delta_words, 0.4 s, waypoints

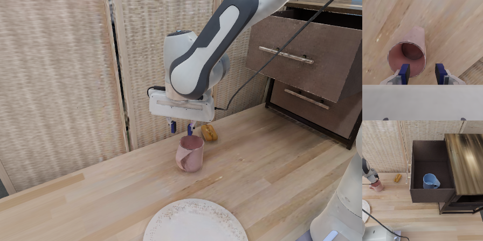R 4 427 639, 3 100 -2, -95 4 31, 43. Camera 567, 0 52 85, 100 0 0

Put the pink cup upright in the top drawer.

R left 1 down 53 tipleft 1 open 1
